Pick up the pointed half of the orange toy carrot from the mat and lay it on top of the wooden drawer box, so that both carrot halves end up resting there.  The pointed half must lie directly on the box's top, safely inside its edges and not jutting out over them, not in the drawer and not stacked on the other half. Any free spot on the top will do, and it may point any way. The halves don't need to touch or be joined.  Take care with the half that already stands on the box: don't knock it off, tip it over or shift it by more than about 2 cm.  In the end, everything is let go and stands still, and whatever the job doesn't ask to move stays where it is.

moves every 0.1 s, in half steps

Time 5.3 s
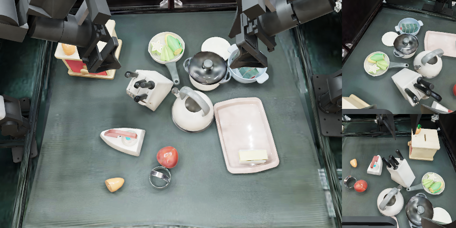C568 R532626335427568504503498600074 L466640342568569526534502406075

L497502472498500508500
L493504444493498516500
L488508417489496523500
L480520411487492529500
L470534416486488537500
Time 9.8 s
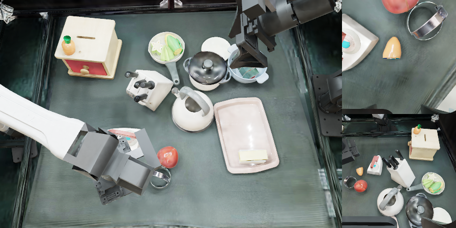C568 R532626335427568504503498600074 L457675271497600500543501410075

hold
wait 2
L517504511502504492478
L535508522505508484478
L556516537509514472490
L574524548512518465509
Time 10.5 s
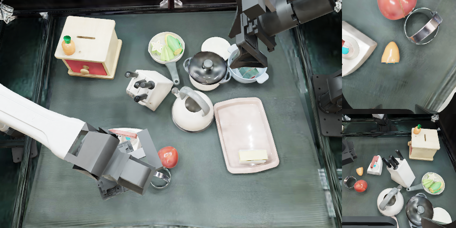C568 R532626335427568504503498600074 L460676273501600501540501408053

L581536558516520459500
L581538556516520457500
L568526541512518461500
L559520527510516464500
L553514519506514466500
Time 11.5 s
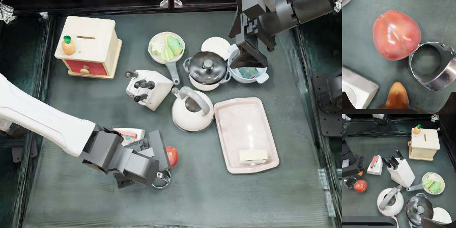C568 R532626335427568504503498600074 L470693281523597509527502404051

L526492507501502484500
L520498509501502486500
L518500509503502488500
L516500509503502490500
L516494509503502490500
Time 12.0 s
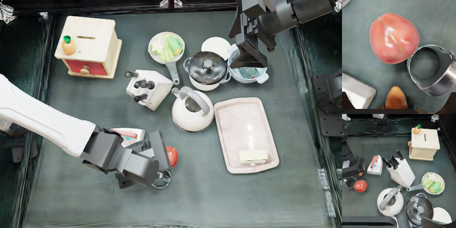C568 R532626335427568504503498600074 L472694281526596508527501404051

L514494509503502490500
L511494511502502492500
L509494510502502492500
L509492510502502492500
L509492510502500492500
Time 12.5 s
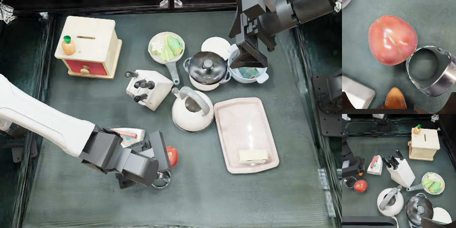C568 R532626335427568504503498600074 L472694281527596507526500403051

L509494510502500494500
L508494508
L508494506
L504494502
L500494498
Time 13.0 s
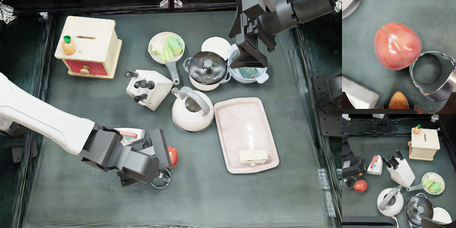C568 R532626335427568504503498600074 L473694283530595509526501404051

L498496494
L498496494
L496498496
L496500496
L496500496
L496500496
L496500496
L498500496
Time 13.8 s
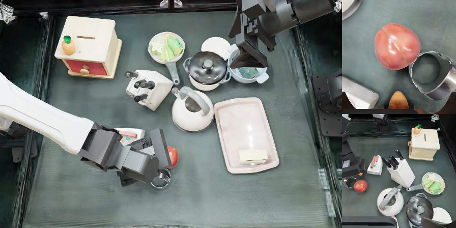C568 R532626335427568504503498600074 L474693283530595509526501404051

L498500498500500502467
L498500500500500502467
L498500500500500502480
L500500500500498500486
L500500500500500500486
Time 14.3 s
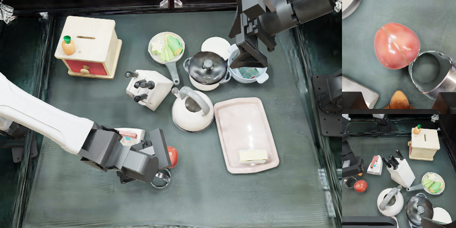C568 R532626335427568504503498600074 L473693283530595509526501403033

L500500500500500500486
L500468502
L498436502
L498392508500498500490
L499360514498496496490
L490352532500492498490
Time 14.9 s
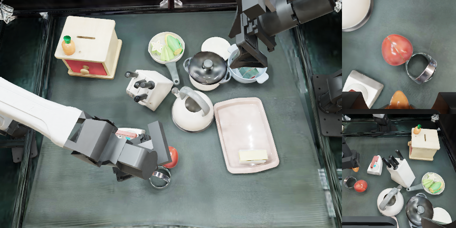C568 R532626335427568504503498600074 L474677283532595508527499404033

L475360551502490502490
L458380572504490508490
L448392583505492512490
L441406597505492512490
L439412605503494510490
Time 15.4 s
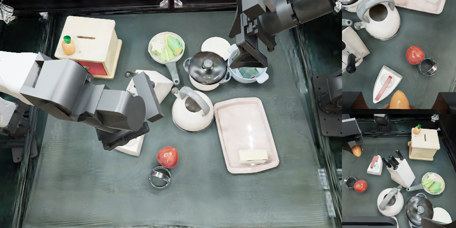C568 R532626335427568504503498600074 L470652297532594510535498406033

L441434599504496508490
L447450589504500508490
L456462578502502508490
L471476551502506506490
L475480555502504504490
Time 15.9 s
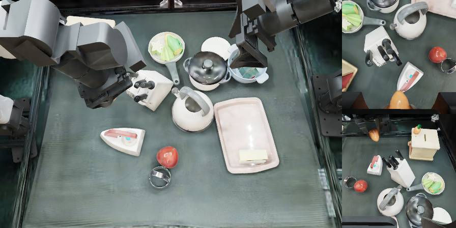C568 R532626335427568504503498600074 L462643314528595513541500409033

L473478561
L470474573500502500490
L477476561
L477480559502504496490
L477484561502504498490
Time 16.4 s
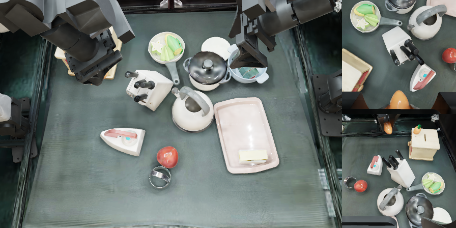C568 R532626335427568504503498600074 L456639327527595513543500410033

L472486573
L479490561
L481492561502504498490
L481492563
L476490575500502496490
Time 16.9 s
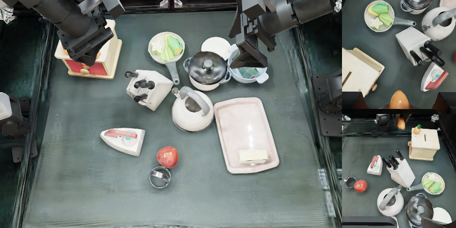C568 R532626335427568504503498600074 L450638340526596512546499411033

L481492563
L483496561504504498490
L483502565502506498490
L478506577
L485506567502502500490
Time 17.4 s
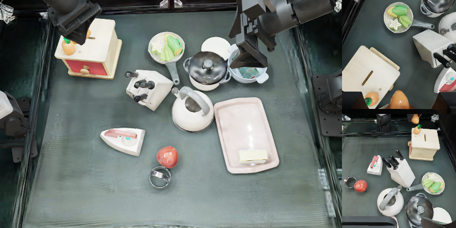C568 R532626335427568504503498600074 L443637354527595514550499413032

L491514568
L492522570502506500490
L488528579500504500490
L490524574
L501532560504504498490
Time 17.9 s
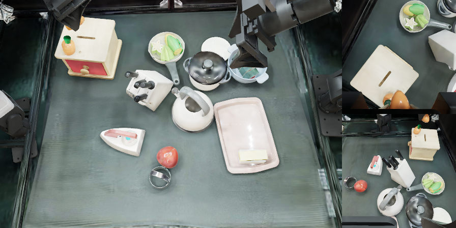C568 R532626335427568504503498600074 L438640365526596513552498414032

L508536546504506496490
L508540540502504496490
L504542536
L504534536
L506532532
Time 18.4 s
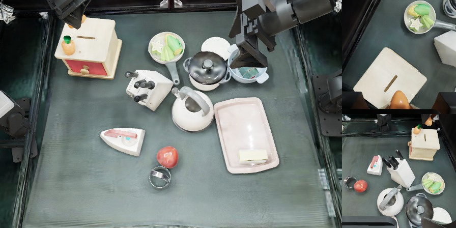C568 R532626335427568504503498600074 L437644370527595514551498414032

L509530528502502500490
L507532528
L505534528
L503534528
L505532524
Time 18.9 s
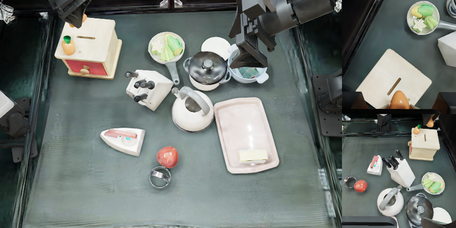C568 R532626335427568504503498600074 L436647372528595515551498414032

L507526520
L509524516
L507522514
L507522514
L505522512
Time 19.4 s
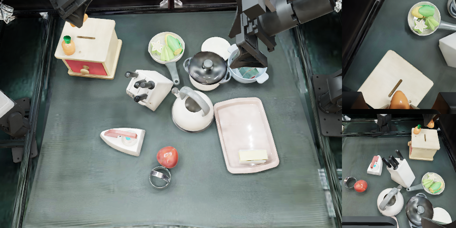C568 R532626335427568504503498600074 L437648373528595515550499414032

L505520510
L504512508
L502502506
hold
hold
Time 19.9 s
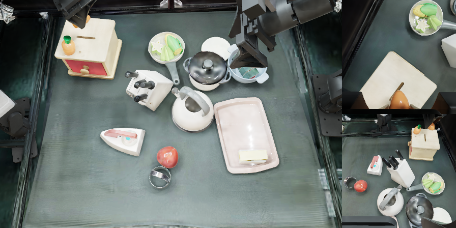C568 R532626335427568504503498600074 L437650374527595514550498413032

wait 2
L505516512
L511534525
L511534523
L507544516
L505542510
L506540508
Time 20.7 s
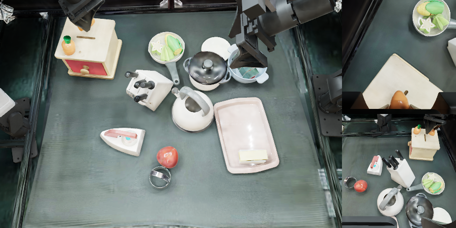C568 R532626335427568504503498600074 L438657377526596513550498413032

L506534508
L505528510
L506518508
L504514506
L502514504
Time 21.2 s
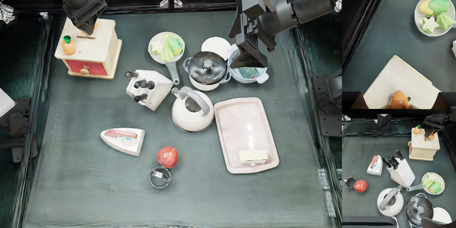C568 R532626335427568504503498600074 L439662378527595514550498413032

L500520502
L500522500
L500520500
L502514500
L500508500
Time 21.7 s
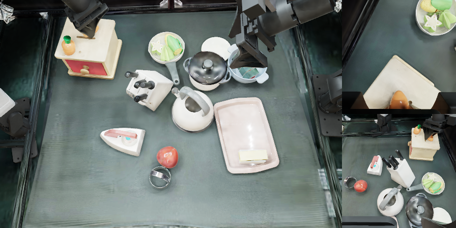C568 R532626335427568504503498600074 L439665378527595514550498413032

hold
hold
hold
hold
L498502498500498500524
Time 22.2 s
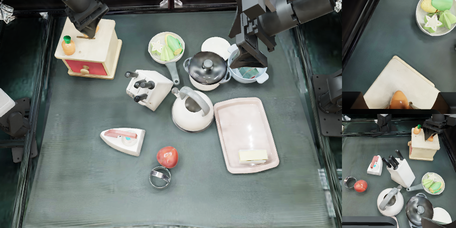C568 R532626335427568504503498600074 L439665378527595514550498413034

L500500498500498500524
L500498500500498500520
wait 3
L500480500
L500460500
L500424500
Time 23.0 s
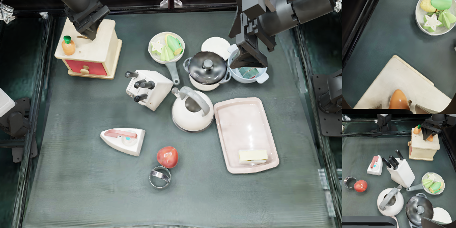C568 R532626335427568504503498600074 L439663378527595514550498413056

L502396500
L498392496
L491406488494500506500
L485452479488500509500
L481488475485500511500
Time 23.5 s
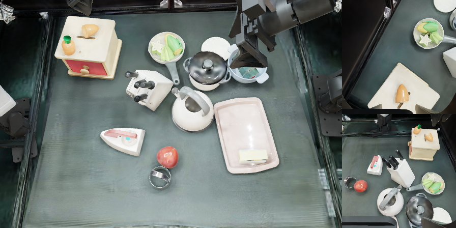C568 R532626335427568504503498600074 L441643381531593520550501413056

L481510477485500511500
L487512483490500509500
L493510490492500506500
L494506494494500504500
L496506496
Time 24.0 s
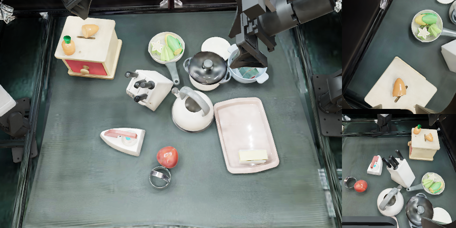C568 R532626335427568504503498600074 L439644379528595515550499413056

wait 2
L502496502
L502496502
L504496502
L502496502
L502498502
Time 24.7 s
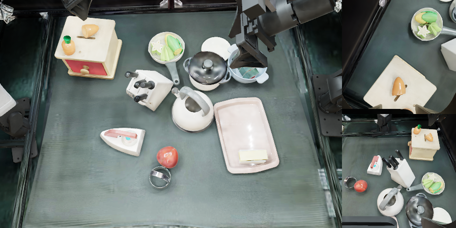C568 R532626335427568504503498600074 L439644379527595514550498413056

hold
hold
hold
hold
hold
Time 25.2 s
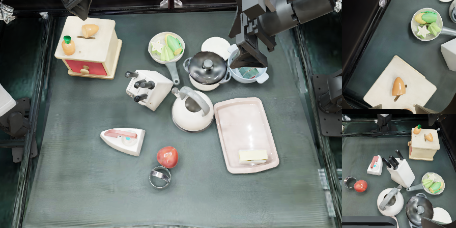C568 R532626335427568504503498600074 L439644379527595514550498413056

hold
hold
hold
hold
hold
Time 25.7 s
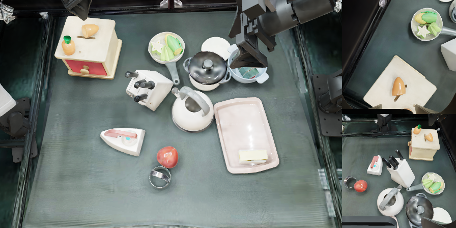C568 R532626335427568504503498600074 L439644379527595514550498413056

hold
hold
hold
